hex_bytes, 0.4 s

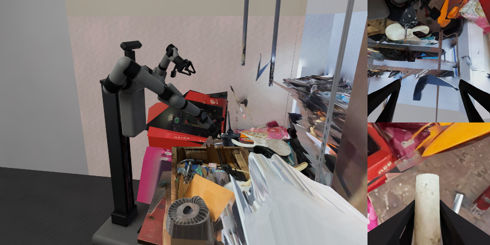R 229 713 1668, 50 78 37, 61 -2 -79, 33. L 50 295 1727, 74 61 -28, 34 3 94, 89. Camera 745, 0 34 94, 100 0 0

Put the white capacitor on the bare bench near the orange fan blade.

7A47FC86C800800800B4E80080080080080080001E
